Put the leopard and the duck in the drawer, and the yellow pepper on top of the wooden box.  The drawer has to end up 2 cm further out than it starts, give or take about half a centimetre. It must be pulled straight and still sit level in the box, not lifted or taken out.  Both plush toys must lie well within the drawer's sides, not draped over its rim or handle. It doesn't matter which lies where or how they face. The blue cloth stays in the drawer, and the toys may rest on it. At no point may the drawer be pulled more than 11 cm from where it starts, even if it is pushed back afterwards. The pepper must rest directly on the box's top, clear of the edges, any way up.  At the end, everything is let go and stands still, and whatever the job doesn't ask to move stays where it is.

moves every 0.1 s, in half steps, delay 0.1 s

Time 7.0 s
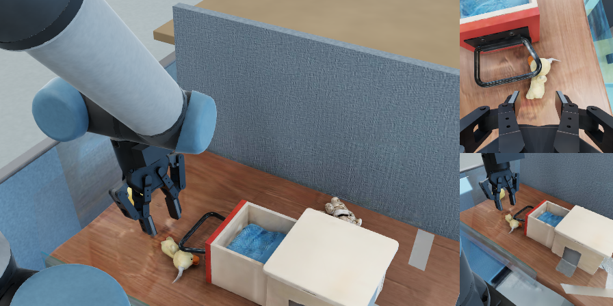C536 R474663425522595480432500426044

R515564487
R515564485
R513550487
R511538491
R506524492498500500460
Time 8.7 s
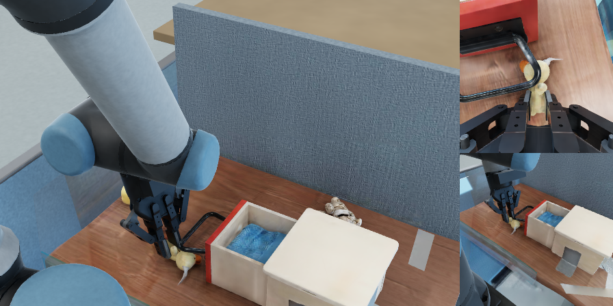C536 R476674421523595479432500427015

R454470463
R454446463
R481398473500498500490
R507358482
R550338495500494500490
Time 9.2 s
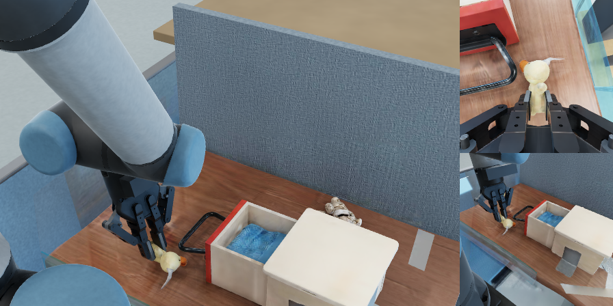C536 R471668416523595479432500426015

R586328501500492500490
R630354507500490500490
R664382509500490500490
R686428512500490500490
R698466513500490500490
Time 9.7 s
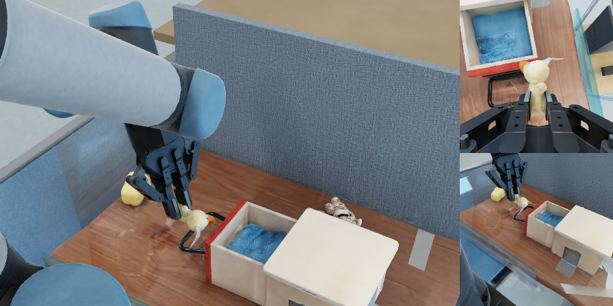C536 R485646417524595479435500424015

R668512513502492500490
R634548511
R588574509
R552588507
R526584503
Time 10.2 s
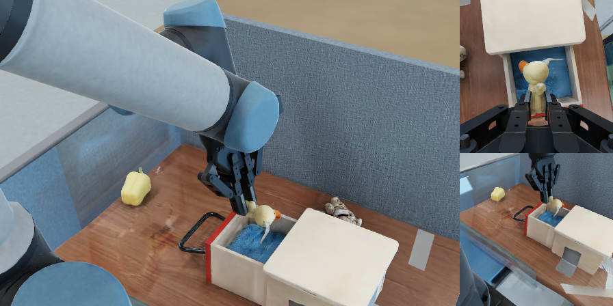C536 R508649419524595481438500421015

R512574503
R504552500
R500534500
R500518500
R498510500
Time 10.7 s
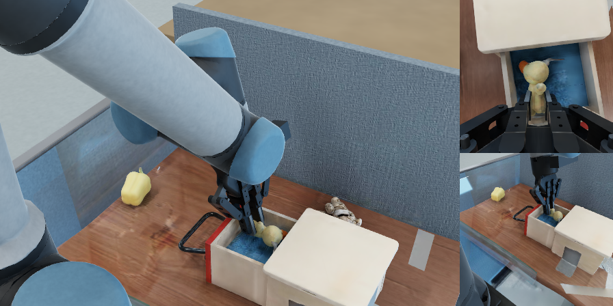C536 R510658419524595481438500421015

R498504500
hold
hold
hold
hold
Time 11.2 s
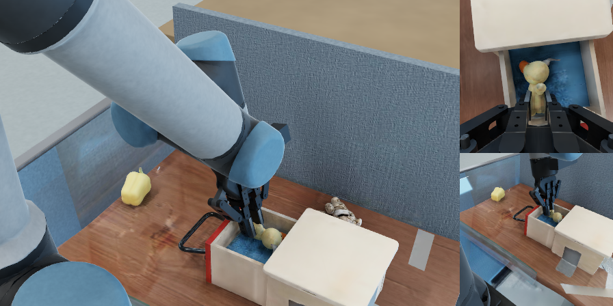C536 R510659419524595481438500421014

hold
hold
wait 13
R502500500500500500514
R502498502500500500512
R498484504500500500512
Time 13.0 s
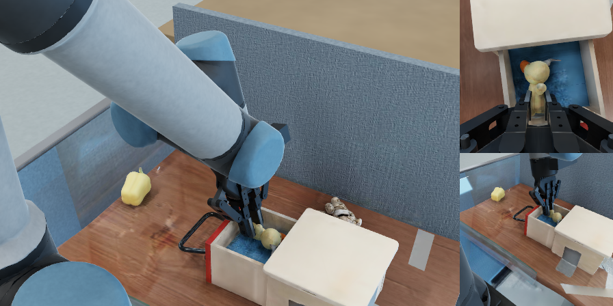C536 R510659419524595481438500421014

R494468508500500500512
R487434511500500500508
R481404517
R497376518504504502500
R515356519510508507500
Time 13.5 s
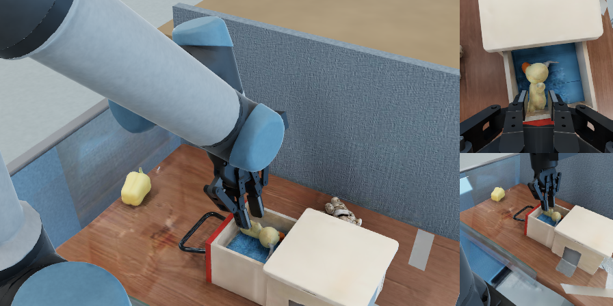C536 R509653420524595481438500421026

R553376527519516511500
R586402533527522515500
R624456543535528520528
R654502550543534522528
R669546555547536523528
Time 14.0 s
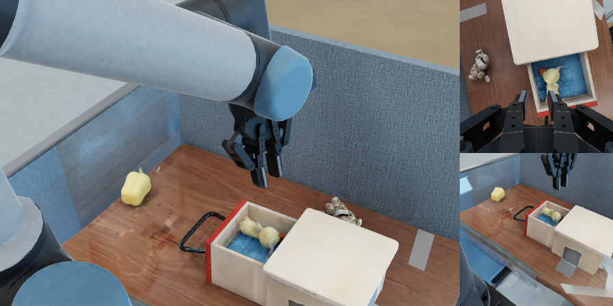C536 R518637425517598489432504427026

R677576558551538523528
R669602557549536519516
R657618556545534516500
R622620547534524510500
R590614539524516507500
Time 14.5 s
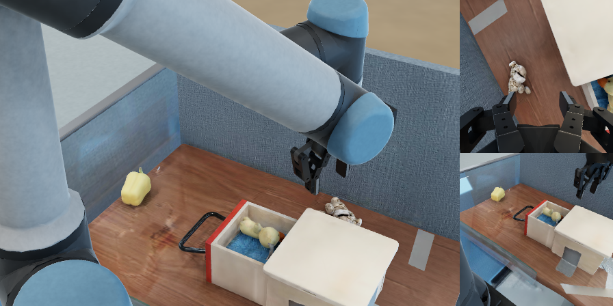C536 R542648433506599511418511443054

R557586525514510503500
R533556516508504502500
R518532509
R510516505
R506508502
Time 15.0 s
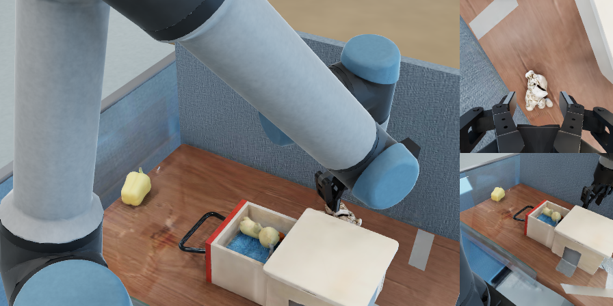C536 R551660437504598519415514449054

R504504502
hold
hold
hold
hold
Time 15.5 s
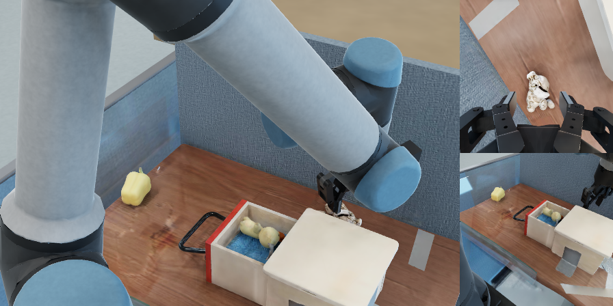C536 R551661437504598519415514449054

hold
R502526504498498500500
R504552508498496500500
R503572512
R503586516
R501570514
R497554510
R496534506500498500460
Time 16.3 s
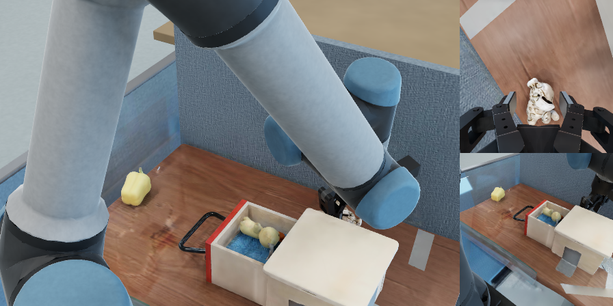C536 R553670439504598519416514447054

R494520504500498500460
R494512502500500500460
R494508502
R492506500500500500460
R492504500500500500473
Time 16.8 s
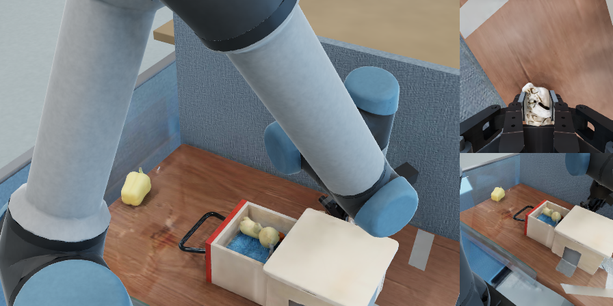C536 R553673440504598519416514447026

R494502500500500500474
R496500500500500500474
hold
hold
hold
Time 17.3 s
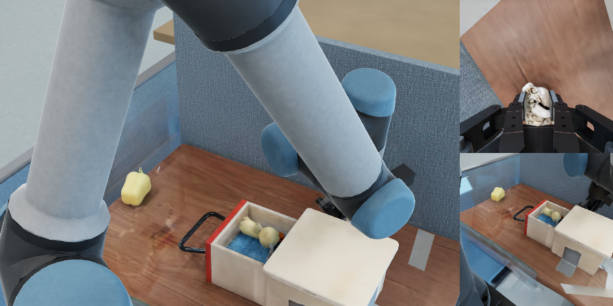C536 R552674440504598519416514447026

hold
R500476496
R498454492
R485404483498496502490
R473362473498492502490
R446334453496480506490
R423318436494470508490
R391338412491460510490
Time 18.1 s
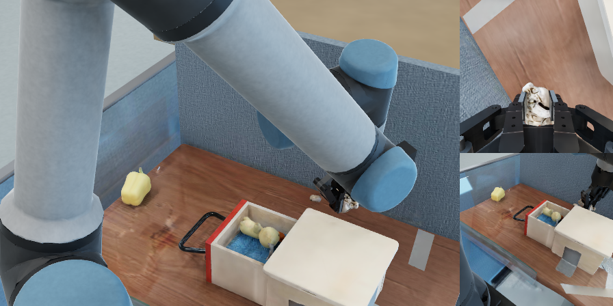C536 R548659437502598518418512444026

R366360393489454511490
R344404376489450511490
R329440363487450513490
R341488369489458511490
R354524378492468508490
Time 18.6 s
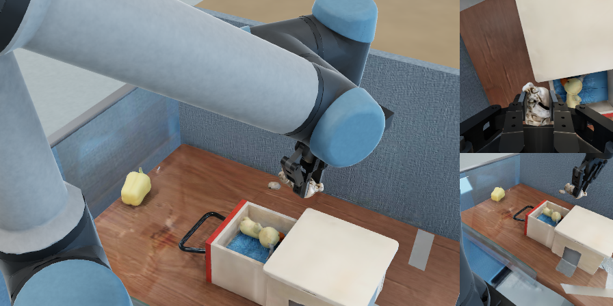C536 R528640421493599512433504426026

R397558410494480506490
R433578440496488502490
R464580466498494502490
R483576481
R495554490
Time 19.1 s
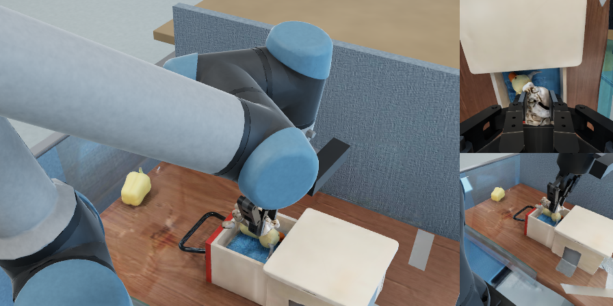C536 R513648408489599508442500419026

R498536494
R500520496
R502510498
R502504498
hold
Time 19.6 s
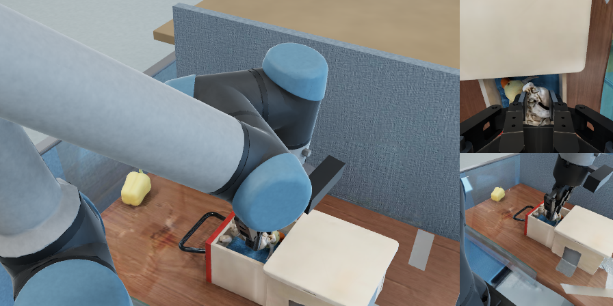C536 R512653408488599508442500418026

hold
hold
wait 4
R500500500500500500514
R500498500500500500514
R502482498500500500514
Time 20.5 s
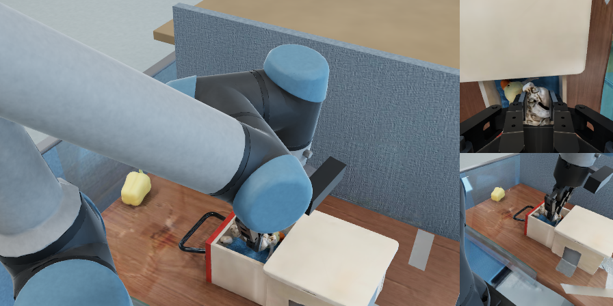C536 R512653407488599508442500419025

R504466498500500500514
R489454511500500500512
R475446525
R439458561498502496500
R405470593498504494500
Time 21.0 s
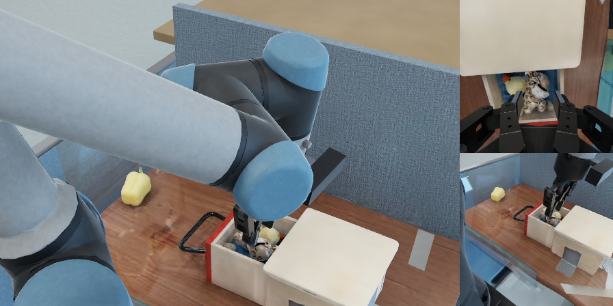C536 R511649408488599508442499419039

R375490620496508492539
R357504637495510490539
R344516646493512490539
R340526650493512488539
R336532651493512488527
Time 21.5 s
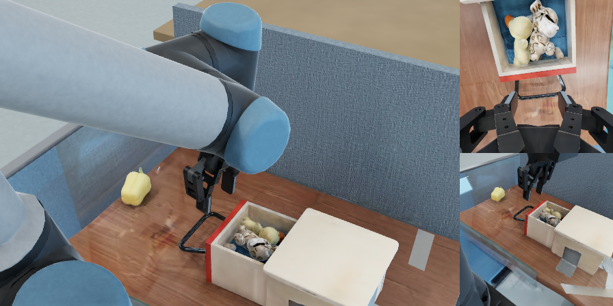C536 R493648425492600505439499421059

R336538651493512488512
R338546650493512488500
R340554646493510490500
R363562623494508492500
R388568602496504496500
